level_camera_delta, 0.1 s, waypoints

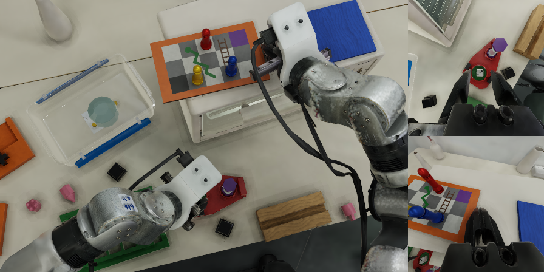R 94 625 303, -37 61 70, 88 -1 47, 0. L -11 758 105, 38 87 32, 65 0 -76, 32. Camera 819, 0 97 26, 100 0 0

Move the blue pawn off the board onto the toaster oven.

R500502498498497500500 L500500500499500500499
